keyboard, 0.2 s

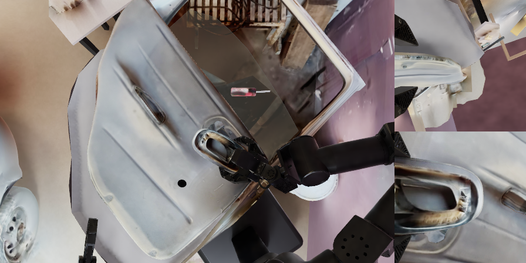R 100 1121 -17, -52 81 27, 48 2 88, 100. L -342 1107 -237, 8 18 98, 35 -93 14, 59. Camera 1321, 0 100 5, 100 0 0

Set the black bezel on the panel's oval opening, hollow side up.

R> d6 w16 k1 e10 x21
